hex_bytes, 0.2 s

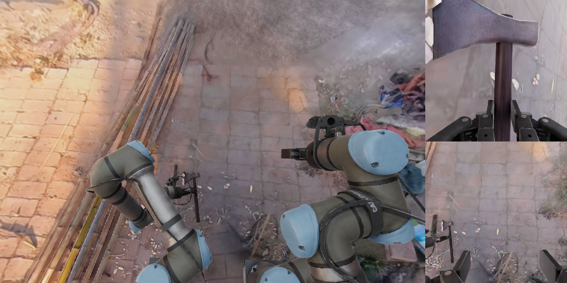R 274 571 295, 0 89 46, 100 2 -4, 87. L -130 1295 403, 72 65 26, 66 -75 4, 25. Camera 1353, -1 86 52, 100 1 0

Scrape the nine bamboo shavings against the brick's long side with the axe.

80080080080080080000C83280079F80783E7CDFF4
